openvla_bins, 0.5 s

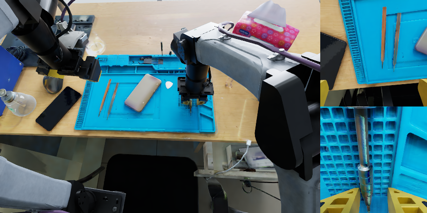R 108 -17 587, 8 53 85, 100 1 -10, 24. L -233 -86 498, 8 35 93, 99 12 -12, 93. Camera 552, -7 -41 -91

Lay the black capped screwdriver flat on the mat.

125 100 114 182 114 120 69 128 128 128 128 128 128 254
